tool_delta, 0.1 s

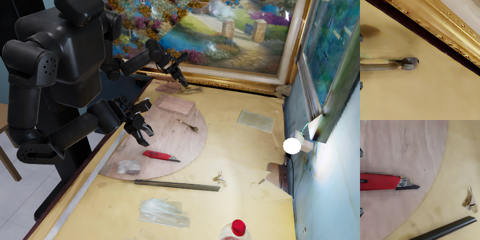R -130 725 755, 58 80 -13, -22 0 -98, 58. L 40 763 1309, 58 80 13, 18 3 -98, 45. Camera 834, 1 63 78, 100 -1 0

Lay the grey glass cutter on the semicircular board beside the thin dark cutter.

R500500500500500500501 L508502513500500498501
